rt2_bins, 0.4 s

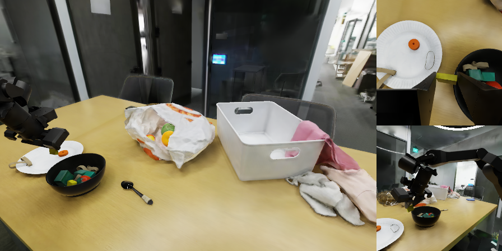R 427 297 120, 44 9 -89, 12 -99 -4, 29. Camera 105 -319 455, 84 33 -44, 37 -93 0

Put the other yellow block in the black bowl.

0 125 80 123 116 151 119 207
